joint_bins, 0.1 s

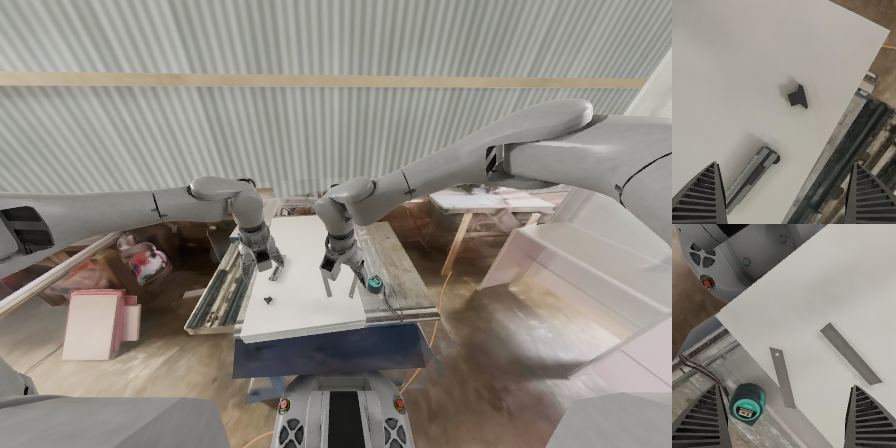R joints 31 -19 -117 -110 -1 -31 70, 342 -20 156, 23 -13 -96, 50 87 0, 119. L joints -9 68 92 -116 25 -9 -78, 371 279 156, 22 13 -97, -50 87 0, 119. Base. Camera -114 24 674, 84 0 -55, 0 -100 0

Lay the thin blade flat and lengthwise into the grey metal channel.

128 128 128 128 128 128 128 253 128 128 128 128 128 128 128 252 132 128 128
